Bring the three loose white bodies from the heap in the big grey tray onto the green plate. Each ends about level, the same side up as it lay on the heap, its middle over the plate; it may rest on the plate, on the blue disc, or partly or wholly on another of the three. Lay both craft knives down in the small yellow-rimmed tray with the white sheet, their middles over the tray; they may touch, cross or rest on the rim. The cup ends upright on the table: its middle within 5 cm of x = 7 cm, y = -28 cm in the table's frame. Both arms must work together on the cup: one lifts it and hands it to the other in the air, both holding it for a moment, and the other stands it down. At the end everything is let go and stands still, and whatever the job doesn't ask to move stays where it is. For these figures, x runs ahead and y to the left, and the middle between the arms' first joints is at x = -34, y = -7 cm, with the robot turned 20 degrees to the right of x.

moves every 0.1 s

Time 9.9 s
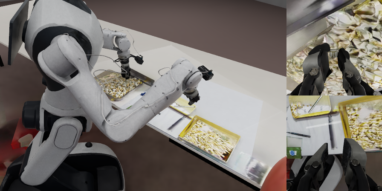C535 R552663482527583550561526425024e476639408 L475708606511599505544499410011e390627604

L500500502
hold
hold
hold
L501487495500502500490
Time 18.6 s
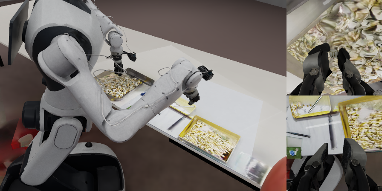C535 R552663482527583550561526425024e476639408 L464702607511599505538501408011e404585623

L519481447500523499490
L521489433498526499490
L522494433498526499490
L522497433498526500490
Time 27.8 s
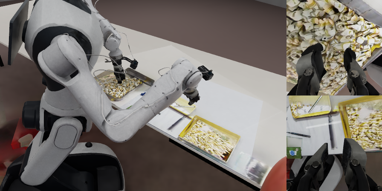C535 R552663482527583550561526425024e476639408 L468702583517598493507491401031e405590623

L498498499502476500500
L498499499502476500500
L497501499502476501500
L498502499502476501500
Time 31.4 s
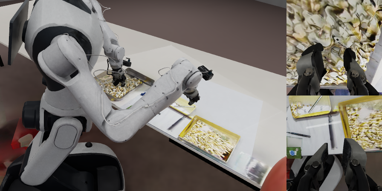C535 R552663482527583550561526425024e476639408 L463708585511597523590500456030e420600621

L496502502508500498491
L494502501502500500492
L493502501500500501490
L493502501500500501493e504494501
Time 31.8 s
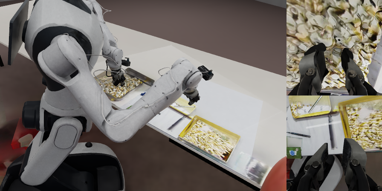C535 R552663482527583550561526425024e476639408 L462707586514595527590500456022e421602621

L493502501499500502489e505493501
L492501502500500502491
L492502502500499502488
L494502502500499502489
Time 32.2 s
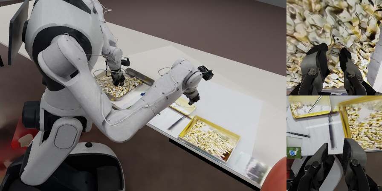C535 R552663482527583550561526425024e476639408 L462707586514595527590500455017e422600621

L494502501500500502490
L494502501500500502490
L494502501
L494502501
L494502501
L494502501
L494502501
L494502501
L494502501
L494502501
L494502501
L494502501
L494502501
L494502501
L494502501
L494502501
L495501502
L495500502
L495499502
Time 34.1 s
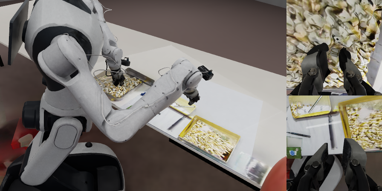C535 R552663482527583550561526425024e476639408 L462707586513595527589500455015e422600621

L495499502
L496500502500499501493
L495501501e503496500
L495501501e503497500
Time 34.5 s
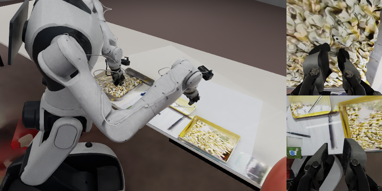C535 R552663482527583550561526425024e476639408 L462706586514595527590500456011e422599621

L496501501
L495502501
L495502501
L495502501
L495502501
L495502501
L495502501
L495502501500500502504
L495502501
L495502501500500502490
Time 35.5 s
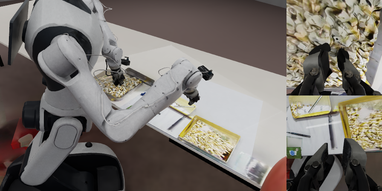C535 R552663482527583550561526425024e476639408 L462706586513595527590500455009e422599621

L496502500503495501514
L496501500506490500511
L495502499504493501509
L500502498
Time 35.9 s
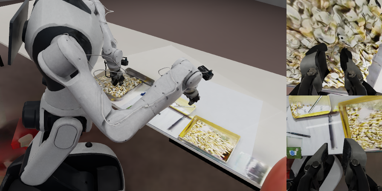C535 R552663482527583550561526425024e476639408 L460706586510594533593503464019e425602620

L501501500
L501501500
L501501499e506497500
Le506496500
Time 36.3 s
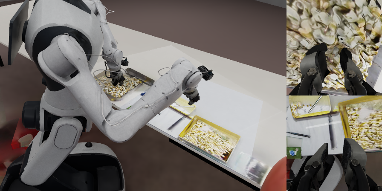C535 R552663482527583550561526425024e476639408 L460707586510594534593503464019e426602620

hold
hold
hold
hold
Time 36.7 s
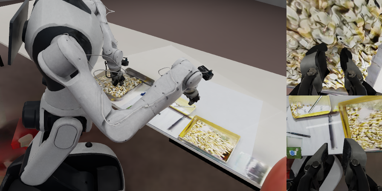C535 R552663482527583550561526425024e476639408 L460707586510594533593503464019e426601620

hold
hold
hold
L500500500502501502493
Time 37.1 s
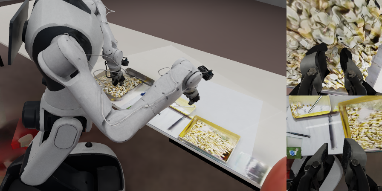C535 R552663482527583550561526425024e476639408 L460707586509594534593504464018e427601620

L501500500504502504493
L503500500503502503483
L502500499501501501486
L501500500500500499489
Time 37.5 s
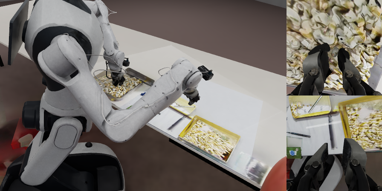C535 R552663482527583550561526425024e476639408 L460707586507593537592508462012e429603619

L501500500500500499489
L501500500500500500490
hold
hold
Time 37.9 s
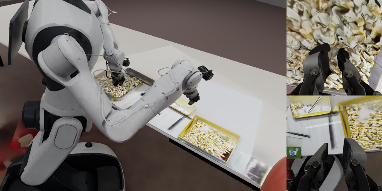C535 R552663482527583550561526425024e476639408 L460707586507593537592508462011e430603619

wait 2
L500499500502500500490
L500498500503500500490
L500499500502500500492
L500500500500500500493e505498499
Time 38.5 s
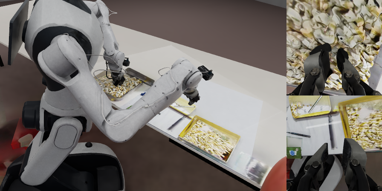C535 R552663482527583550561526425024e476639408 L460706586507592539592509462008e431603618

L500501500500500500493
L500500500500501500493
hold
hold
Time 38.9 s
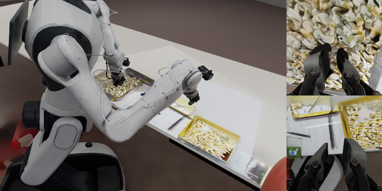C535 R552663482527583550561526425024e476639408 L460706586507592539592509462008e432602618

L500499500
L500497499
L500495500
L500494500e506492500
L501491500e508490501
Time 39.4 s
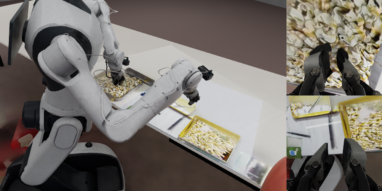C535 R552663482527583550561526425024e476639408 L460704586507592539592509462008e432601619

L502489500
L501493500
L500497500
hold
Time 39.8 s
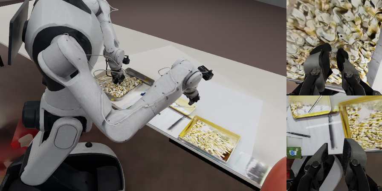C535 R552663482527583550561526425024e476639408 L460702586507592538592509462008e433599619

hold
hold
L503494494500503500493
L505489488499506500493
L509490480497515500493
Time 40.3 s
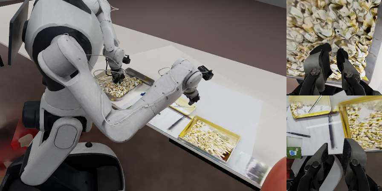C535 R552663482527583550561526425024e476639408 L462700583509592537589509455008e434598619

L511494477496522500493e513491498
L509497475495524500493e516489497
L509497477495525500493
L509498477495525501493
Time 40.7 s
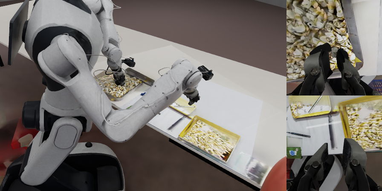C535 R552663482527583550561526425024e476639408 L468699573520595525568505427008e439595618

L508499476496525501493
L509499476496524500493e526483491
L508499477496525500493e530477488
L510499479496525500493
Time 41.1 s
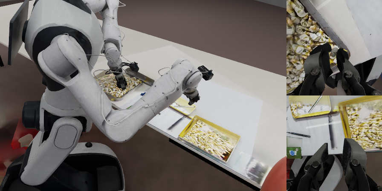C535 R552663482527583550561526425024e476639408 L473699561526596509538499407008e448589614

L510499478496525501493
L511500479496525500493
L511501480497525499493e532475475
L510502480497525500493e531476473
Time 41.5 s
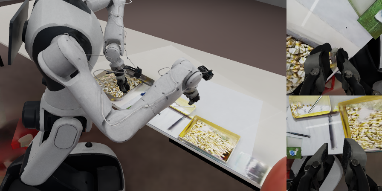C535 R552663482527583550561526425024e476639408 L477700550526596493502492400008e459580606

L511502480497525500493
L511503481496524500493
L511504480496525500493
L511505480497525499493
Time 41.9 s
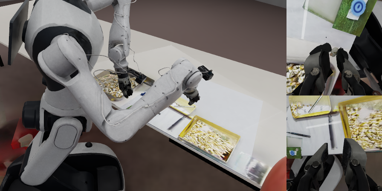C535 R552663482527583550561526425024e476639408 L482701538520595478467485407008e468574596

L511507480496525499493
L509511481496525500493e513504482
L510513483497524500493e512508483
L506509489498513500493
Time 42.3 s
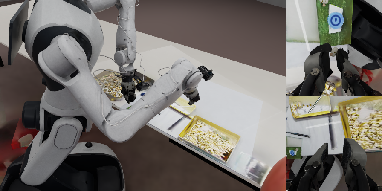C535 R552663482527583550561526425024e476639408 L485705529511594467438480424008e474575588

L504504497500504499493
hold
hold
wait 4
L501505497
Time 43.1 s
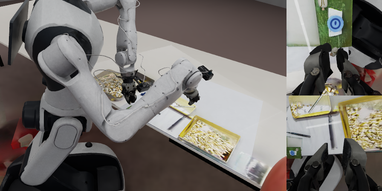C535 R552663482527583550561526425024e476639408 L485706528511594467437481425008e474576587

L503510494
L502510495
L501509497
L501508499
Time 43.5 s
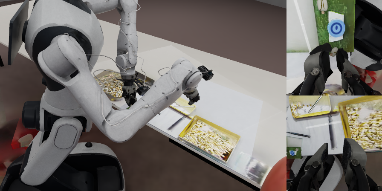C535 R552663482527583550561526425024e476639408 L486710527510594467437481425008e476579586

L500506499
L500503499499500500519
L500501498499500500519
L501500499500499500516
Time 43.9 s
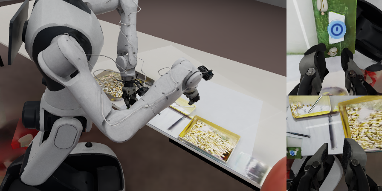C535 R552663482527583550561526425024e476639408 L486711527510594467437481425024e476581585

hold
hold
hold
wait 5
L498487503
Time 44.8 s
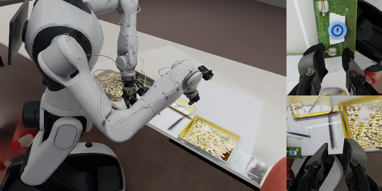C535 R552663482527583550561526425024e476639408 L486710527511594467437481425026e475579586

L497474505500498501500
L488470523502489502500
L478473538504481502500
L468483547504478503500e460488546
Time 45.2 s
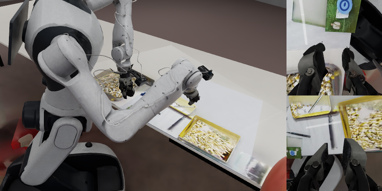C535 R552663482527583550561526425024e476639408 L480700539514595473453482414026e467571596

L467490548504478503500e454495546
L465496550504478504500
L466497549504478504500
L467499551504477504500
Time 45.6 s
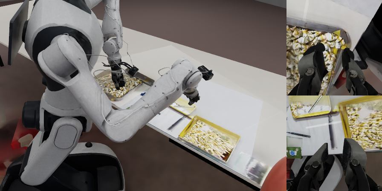C535 R552663482527583550561526425024e476639408 L468699558516597482478486403026e452569611

L467499551504477503500e441496529
L467500551505477503500e438496524
L466500549504477503500
L468501550504477503500
